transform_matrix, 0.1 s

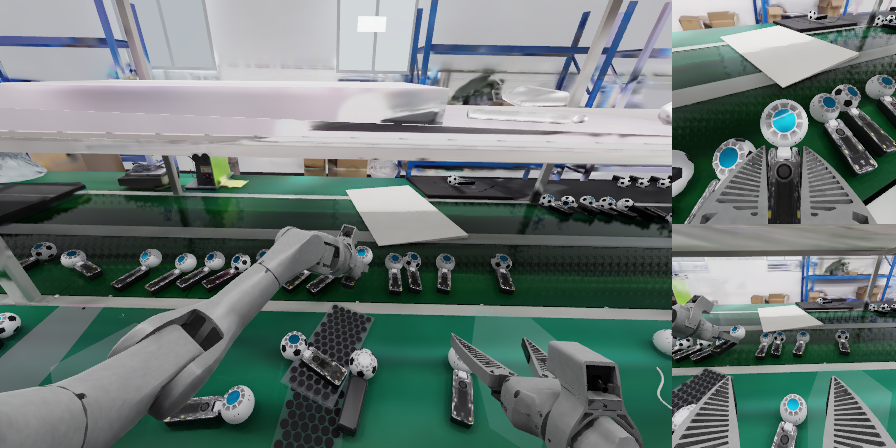R 212 -260 206, 93 -1 -38, -2 -100 -2, 119. L 592 -46 76, 69 -32 -65, -42 -91 1, 44. Base. Camera -118 23 632, 87 1 -49, 2 -100 2
right matrix: 0.375 -0.017 0.927 0.212 -0.028 -1.000 -0.007 -0.260 0.927 -0.023 -0.375 0.206; gripper: 0.119
left matrix: 0.592 -0.418 0.689 0.592 -0.268 -0.908 -0.321 -0.046 0.760 0.005 -0.650 0.076; gripper: 0.044
base: 0.000 0.000 0.000

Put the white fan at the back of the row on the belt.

left matrix: 0.597 -0.410 0.689 0.604 -0.262 -0.912 -0.315 -0.059 0.758 0.008 -0.652 0.056; gripper: 0.000
